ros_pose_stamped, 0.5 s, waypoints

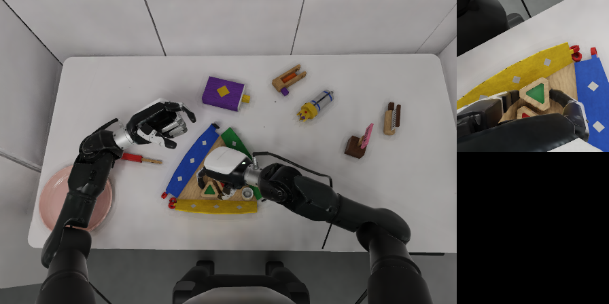R 312 57 37, -43 26 -87, 55 84 -1, 41, tips -12 122 172, -10 186 169, -14 119 104, -35 126 109, -55 129 107. L 410 110 218, -61 -70 36, 78 -61 13, 56, tips 4 111 177, 2 190 172, 10 120 106, 31 124 110, 49 127 105. Camera 150 -7 849, 32 2 -95, -2 -100 -3
right_pose: {position: {x: 0.3123, y: 0.0573, z: 0.0374}, orientation: {x: -0.277, y: -0.925, z: -0.067, w: 0.251}}
right_gripper: {position: 0.0408}
right_thumb: {thumb_x: -0.0125, thumb_y: 0.1221, thumb_z: 0.1715}
right_index: {index_x: -0.0099, index_y: 0.1857, index_z: 0.1689}
right_middle: {middle_x: -0.0137, middle_y: 0.1191, middle_z: 0.1042}
right_ring: {ring_x: -0.0347, ring_y: 0.1256, ring_z: 0.1091}
right_little: {little_x: -0.0546, little_y: 0.1293, little_z: 0.1065}
left_pose: {position: {x: 0.4104, y: 0.1095, z: 0.2181}, orientation: {x: 0.531, y: 0.198, z: -0.724, w: 0.392}}
left_gripper: {position: 0.0563}
left_thumb: {thumb_x: 0.0037, thumb_y: 0.1113, thumb_z: 0.1766}
left_index: {index_x: 0.0019, index_y: 0.1903, index_z: 0.1724}
left_middle: {middle_x: 0.0104, middle_y: 0.1204, middle_z: 0.1065}
left_ring: {ring_x: 0.0307, ring_y: 0.1238, ring_z: 0.1102}
left_little: {little_x: 0.0487, little_y: 0.1275, little_z: 0.1049}

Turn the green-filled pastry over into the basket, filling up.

right_pose: {position: {x: 0.3146, y: 0.0588, z: 0.0204}, orientation: {x: -0.280, y: -0.923, z: -0.070, w: 0.255}}
right_gripper: {position: 0.0314}
right_thumb: {thumb_x: -0.0126, thumb_y: 0.1213, thumb_z: 0.1717}
left_pose: {position: {x: 0.4111, y: 0.1095, z: 0.2179}, orientation: {x: 0.535, y: 0.198, z: -0.722, w: 0.392}}
left_gripper: {position: 0.0631}
left_thumb: {thumb_x: 0.0037, thumb_y: 0.1122, thumb_z: 0.1765}
left_index: {index_x: 0.0018, index_y: 0.1893, index_z: 0.1724}
